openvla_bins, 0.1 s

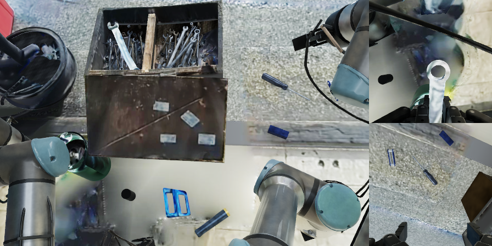R 317 -204 736, -3 -10 99, -95 30 0, 88. L -394 124 854, 9 44 89, -96 -19 19, 22. Camera 1064, -13 -36 -93

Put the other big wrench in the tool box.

128 128 128 128 128 128 255 133 106 126 133 122 117 0
